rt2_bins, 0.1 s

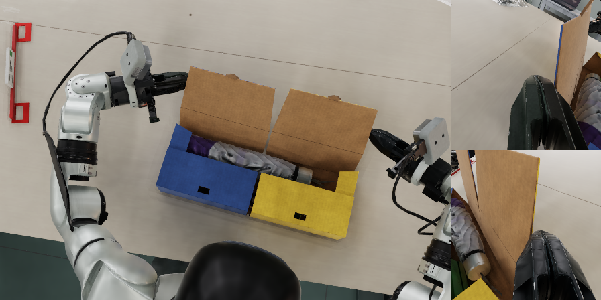R 354 -135 99, 38 86 -34, 82 -48 -32, 0. L 344 181 103, 52 -84 -15, -77 -54 34, 0. Camera 77 26 922, 21 7 -98, 33 -95 0

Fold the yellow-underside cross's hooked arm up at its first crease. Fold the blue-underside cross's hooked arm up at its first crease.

0 121 128 132 123 129 136 255 119 128 129 128 128 128 255
